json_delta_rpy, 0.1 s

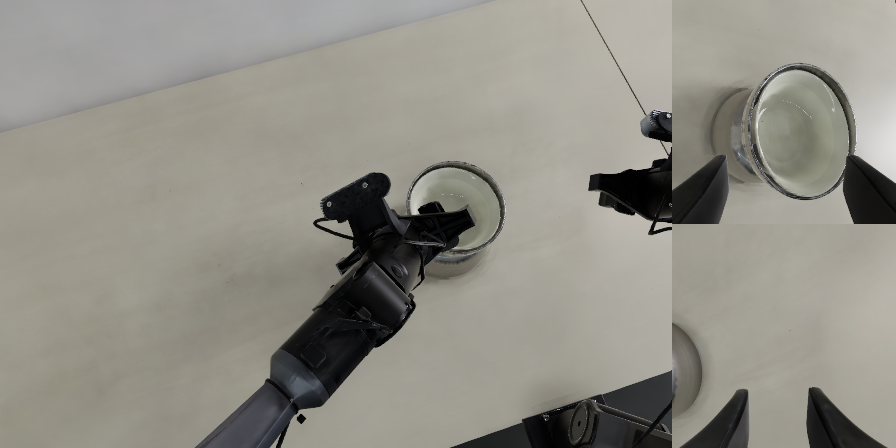R 270 -433 162, 34 8 -94, -42 -88 -22, 29. L 305 -147 218, 47 -48 -74, -5 -85 52, 60. Camera 110 16 884, 32 -10 -94, -31 -95 0

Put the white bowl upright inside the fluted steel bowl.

{"done": true}
